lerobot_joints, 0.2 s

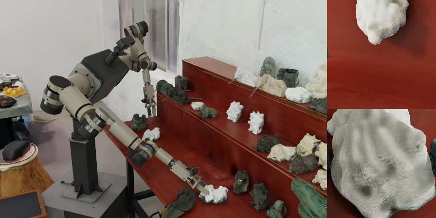R joints 13 69 153 22 -37 -9 -48, 792 -499 32, 87 -9 -49, 10 -93 35, 68. L joints -117 119 56 -110 -46 -25 -48, 328 31 120, 26 -29 -92, -62 68 -39, 75. Camera 1038 -1740 861, -32 88 -34, 94 34 0
{"right_j1.pos": 12.5, "right_j2.pos": 69.0, "right_j3.pos": 152.5, "right_j4.pos": 22.2, "right_j5.pos": -36.7, "right_j6.pos": -9.2, "right_j7.pos": -48.4, "right_grip.pos": 90, "left_j1.pos": -117.4, "left_j2.pos": 119.3, "left_j3.pos": 56.5, "left_j4.pos": -110.2, "left_j5.pos": -45.6, "left_j6.pos": -25.0, "left_j7.pos": -47.5, "left_grip.pos": 99}

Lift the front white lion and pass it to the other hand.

{"right_j1.pos": 13.8, "right_j2.pos": 66.8, "right_j3.pos": 150.2, "right_j4.pos": 27.3, "right_j5.pos": -36.8, "right_j6.pos": -11.2, "right_j7.pos": -47.6, "right_grip.pos": 36, "left_j1.pos": -117.4, "left_j2.pos": 119.3, "left_j3.pos": 56.5, "left_j4.pos": -110.2, "left_j5.pos": -45.6, "left_j6.pos": -25.0, "left_j7.pos": -47.5, "left_grip.pos": 99}
